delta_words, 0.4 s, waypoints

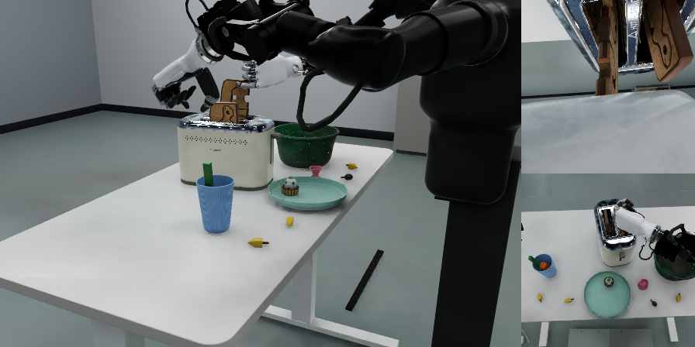R -61 182 1340, -77 55 33, -44 -7 -90, 10, tips -45 126 182, -48 161 201, -49 123 148, -68 130 137, -88 137 128. L -131 178 977, 20 79 58, -88 -10 45, 31, tips 36 111 189, 39 178 200, 43 125 148, 65 130 141, 85 134 133. Camera 403, 0 31 95, 100 0 0

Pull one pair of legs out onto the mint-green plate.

R right 8 up 86 near 2 tipaway 1 cw 1 tipleft 6 close 10i500500500 L right 10 up 26 away 63 tipnear 12 cw 11 tipleft 20 open 6t500501500i500500500
